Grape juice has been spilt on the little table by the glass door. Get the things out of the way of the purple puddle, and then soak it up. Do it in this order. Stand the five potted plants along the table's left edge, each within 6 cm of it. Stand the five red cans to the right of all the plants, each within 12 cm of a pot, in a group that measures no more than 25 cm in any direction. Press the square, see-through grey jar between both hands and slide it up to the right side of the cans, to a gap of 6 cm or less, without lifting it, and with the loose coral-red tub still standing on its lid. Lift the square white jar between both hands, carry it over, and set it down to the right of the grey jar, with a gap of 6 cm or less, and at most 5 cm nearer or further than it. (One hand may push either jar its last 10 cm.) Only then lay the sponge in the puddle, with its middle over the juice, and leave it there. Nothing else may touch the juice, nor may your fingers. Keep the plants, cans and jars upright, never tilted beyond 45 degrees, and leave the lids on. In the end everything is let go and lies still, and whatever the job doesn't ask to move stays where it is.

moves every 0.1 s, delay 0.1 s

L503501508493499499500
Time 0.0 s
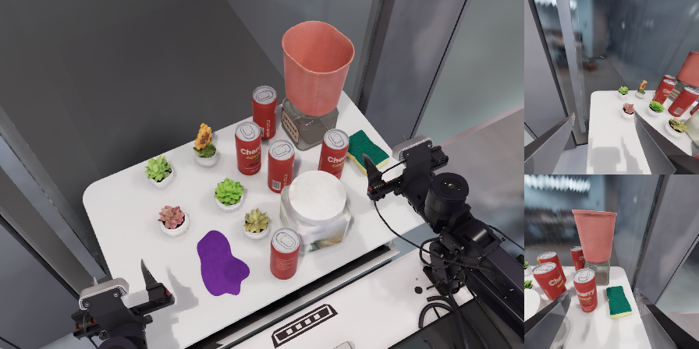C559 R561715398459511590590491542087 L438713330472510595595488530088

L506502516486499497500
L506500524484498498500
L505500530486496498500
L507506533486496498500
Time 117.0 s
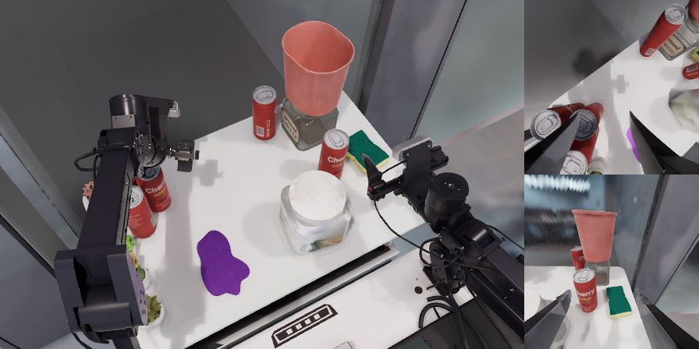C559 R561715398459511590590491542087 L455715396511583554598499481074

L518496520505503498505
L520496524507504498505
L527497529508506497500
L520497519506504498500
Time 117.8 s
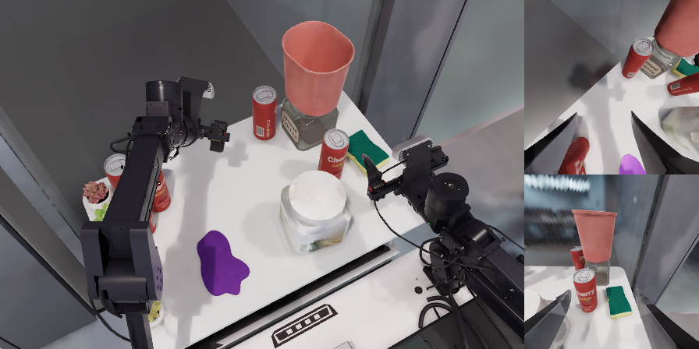C559 R561715398459511590590491542087 L472717411523575562595497468079

L519495520507505498505
L521494525508506498505
L527496530509507497500
L520497519506505498500
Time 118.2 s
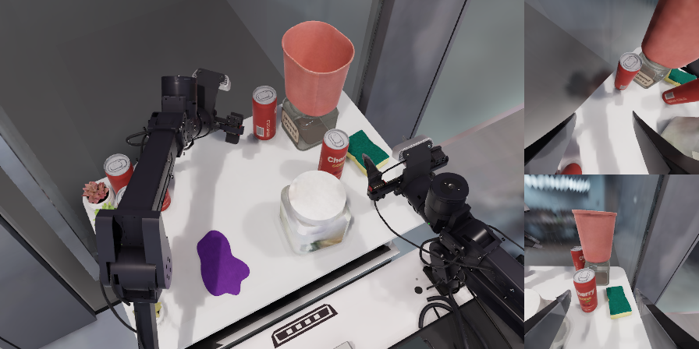C559 R561715398459511590590491542087 L480717419530569566592497461083

L519497519507505498500
L521495525509506497500
L528497530510508497500
L521498519506506498500
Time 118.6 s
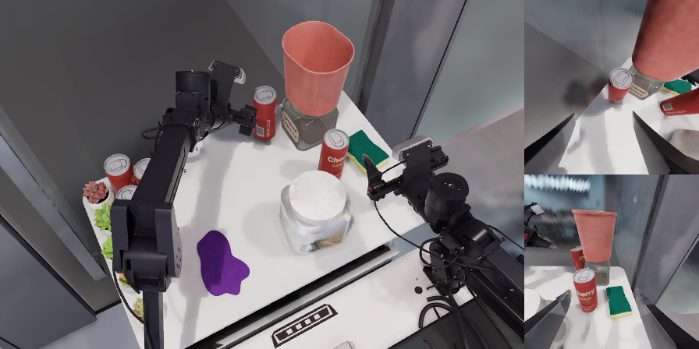C559 R561715398459511590590491542087 L488719427537563568589497454083

L517497516506505498500
L515495518507505498500
L516496518507505498500
L515498514505504498500
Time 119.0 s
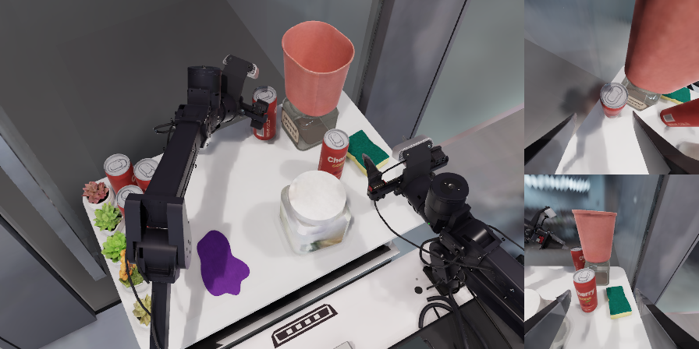C559 R561715398459511590590491542087 L495720433544557569585498448083

L510495509504503499500
L507494509504502499500
L506494509504502499500
L507497508503502499500
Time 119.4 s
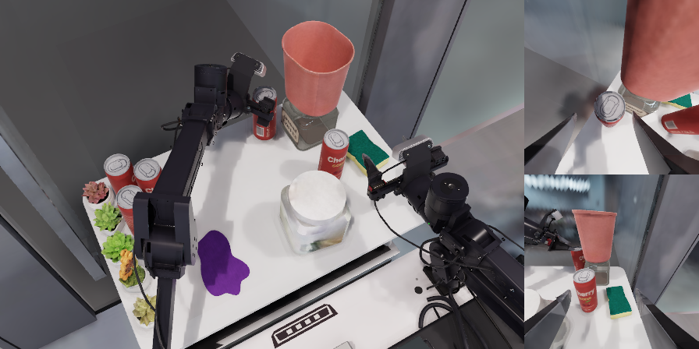C559 R561715398459511590590491542087 L499721437547554569583499445083

L507497506503502499500
L506496505503502499500
L505495506503502499505
L505496507504501499505
